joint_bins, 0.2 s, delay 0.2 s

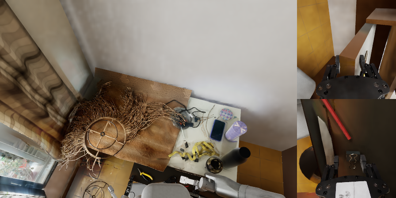R joints 33 68 -97 -114 27 44 6, 158 -254 -100, 2 9 -100, 96 -29 0, 44. L joints 37 11 10 -69 -89 4 -35, 215 182 -146, 87 -26 -41, 40 -12 91, 39. Camera 53 44 1311, 49 1 -87, 0 -100 -1

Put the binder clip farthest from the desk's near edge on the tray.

135 135 131 109 129 142 133 163 128 128 128 128 128 128 128 0
